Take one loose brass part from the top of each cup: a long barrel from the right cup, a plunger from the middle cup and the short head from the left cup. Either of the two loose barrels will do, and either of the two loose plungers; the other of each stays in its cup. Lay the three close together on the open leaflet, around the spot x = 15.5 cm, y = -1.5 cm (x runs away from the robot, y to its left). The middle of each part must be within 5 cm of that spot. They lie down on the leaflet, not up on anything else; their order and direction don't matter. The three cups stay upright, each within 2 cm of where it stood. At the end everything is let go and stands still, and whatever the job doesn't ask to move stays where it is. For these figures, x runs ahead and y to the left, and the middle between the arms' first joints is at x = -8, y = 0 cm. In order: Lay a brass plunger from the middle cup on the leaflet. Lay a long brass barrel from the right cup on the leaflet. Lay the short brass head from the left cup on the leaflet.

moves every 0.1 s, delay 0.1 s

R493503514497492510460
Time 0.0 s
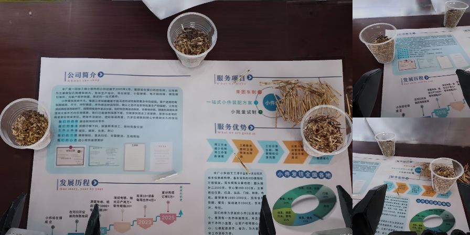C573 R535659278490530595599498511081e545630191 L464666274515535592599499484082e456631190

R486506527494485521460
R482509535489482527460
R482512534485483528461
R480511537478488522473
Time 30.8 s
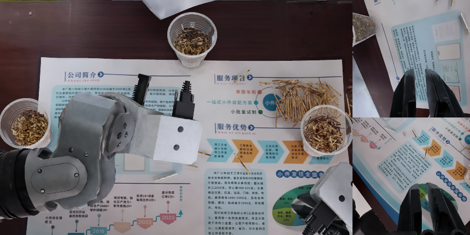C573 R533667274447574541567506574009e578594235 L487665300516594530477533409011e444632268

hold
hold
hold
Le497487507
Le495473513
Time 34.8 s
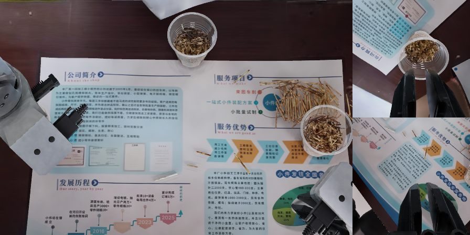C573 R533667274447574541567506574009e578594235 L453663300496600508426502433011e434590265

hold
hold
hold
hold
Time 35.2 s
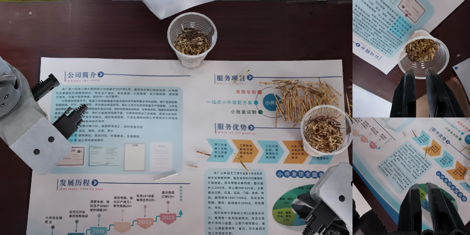C573 R533667274447574541567506574009e578594235 L453663300495600509425502434011e434590265

L500508500500499499500
L501513500500498497500
L500514502501497497500
L500508504502497498500
L500507504e496510500
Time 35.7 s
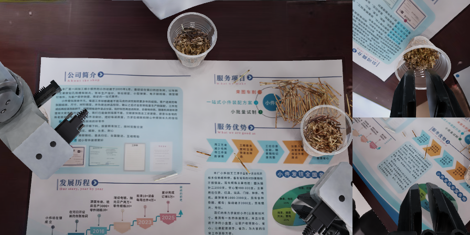C573 R533667274447574541567506574009e578594235 L453668299498600507426504432011e434592266

L500507503e496511500
L500506504
L499504506
L499507504
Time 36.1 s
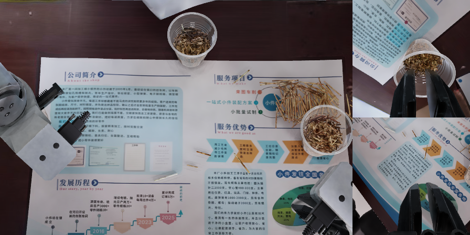C573 R533667274447574541567506574009e578594235 L453670299498600507427504432011e433595267

L499507503
L499504502
L499501502
hold
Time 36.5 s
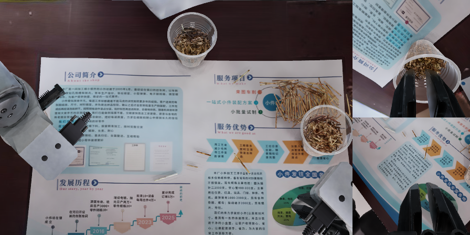C573 R533667274447574541567506574009e578594235 L453672300498600508427504432011e434596268

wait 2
L499503502
L498505503
L498505502
L499504502
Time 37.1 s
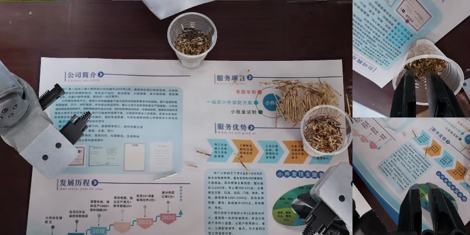C573 R533667274447574541567506574009e578594235 L453674300498600509427504431011e434597268

L500502500500500500494
L500502500500500500494
L500502499
L500502498
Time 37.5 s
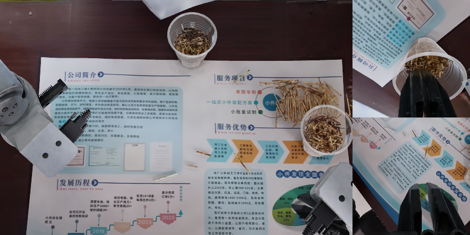C573 R533667274447574541567506574009e578594235 L453674301498600509427505432001e434597268

L500502498
L499502498
L500501498
L500501498
L499501498
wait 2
L499498499
L499495499
L499488499
L500482500
L501475502
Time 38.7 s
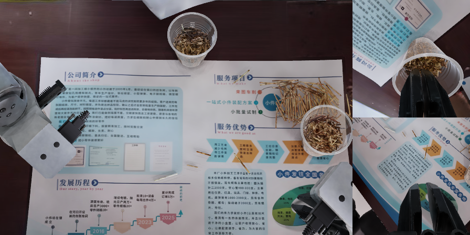C573 R533667274447574541567506574009e578594235 L452671300497600509427504432001e433595267

L502473501
L505476500
L508482500
L507489501
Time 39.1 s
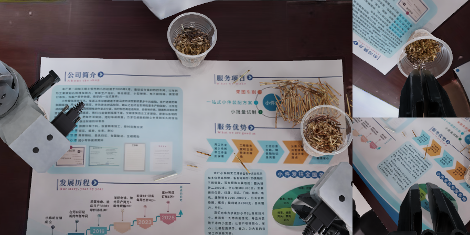C573 R533667274447574541567506574009e578594235 L452664300497600509427503432001e432592265

L505493502
L503494502
L503495503
L503495503
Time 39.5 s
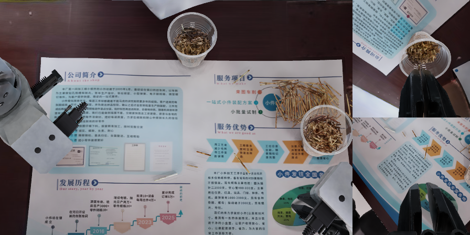C573 R533667274447574541567506574009e578594235 L453664300497600508427503432001e432592265

L503495503
L502496503
L501498501
hold
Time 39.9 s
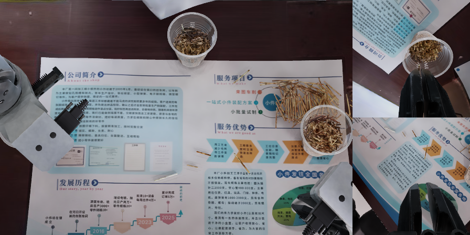C573 R533667274447574541567506574009e578594235 L454663300498600509427504432001e433591265

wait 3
L522500497498499499500
L544501494497497499500
L559504491497495499500
L558507490497493499500
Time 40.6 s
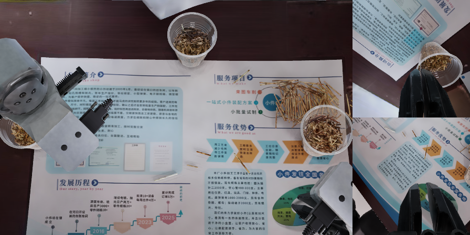C573 R533667274447574541567506574009e578594235 L463663299498600507427503431001e437592269

L556515490497492499500
L554521491497493498500
L553525493498493498500
L552524497499492499500
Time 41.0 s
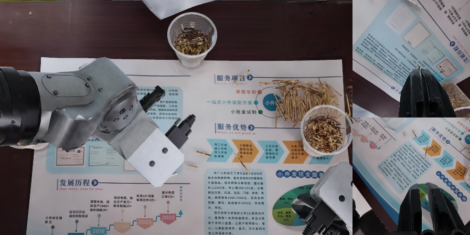C573 R533667274447574541567506574009e578594235 L484669295499600501431500428001e451596278

L547530498499492499500
L542537499499493499500
L524529503500495499500
L510517507502496499500
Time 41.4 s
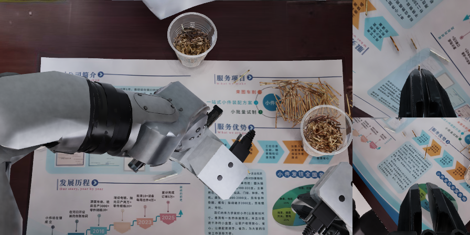C573 R533667274447574541567506574009e578594235 L502682291500600497435498424001e466607282

L500505508502498499510
L500503502501500500510
L500501501501501500506
hold
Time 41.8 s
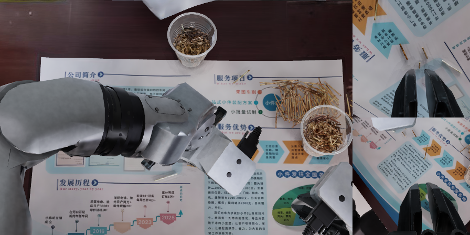C573 R533667274447574541567506574009e578594235 L502683293501600498438499422010e468610281

hold
L499501501
L499501501
L499501500
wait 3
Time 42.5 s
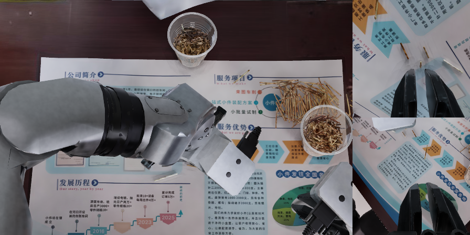C573 R533667274447574541567506574009e578594235 L502684293501600499437500422010e468609281

hold
L499490500
L499480500
L497465501
L495456501
L496469499
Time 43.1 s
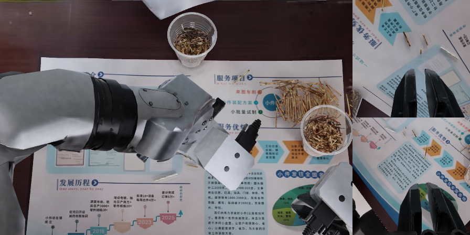C573 R533667274447574541567506574009e578594235 L500676295500600502437501422010e466605282

L500486496
L502497496
L502498499
L501498499
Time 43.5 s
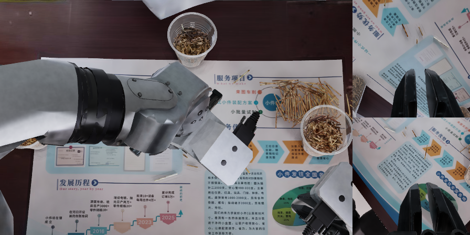C573 R533667274447574541567506574009e578594235 L499671294500600500437500423010e464600281

L502498499
L501498499
hold
hold
hold
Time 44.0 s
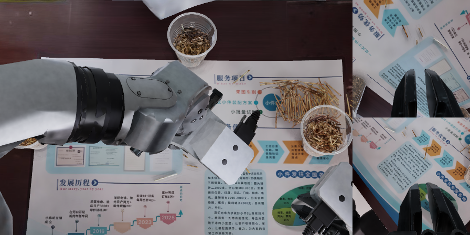C573 R533667274447574541567506574009e578594235 L500670294501600500437500422010e464600281

hold
hold
hold
hold
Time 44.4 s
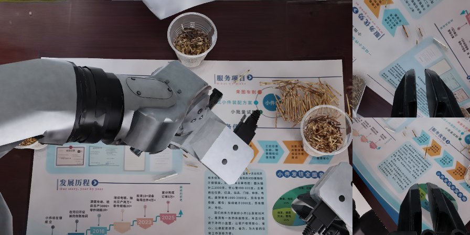C573 R533667274447574541567506574009e578594235 L500670294501600500437500422010e464600281

hold
hold
hold
hold
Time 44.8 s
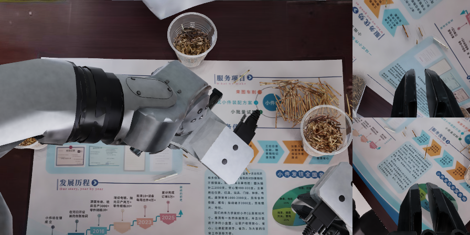C573 R533667274447574541567506574009e578594235 L500670294501600500437500422010e464600281

hold
hold
hold
hold
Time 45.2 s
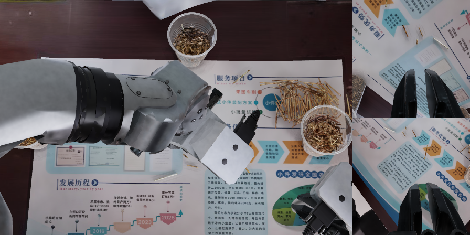C573 R533667274447574541567506574009e578594235 L500670294501600500437500422010e464600281

done
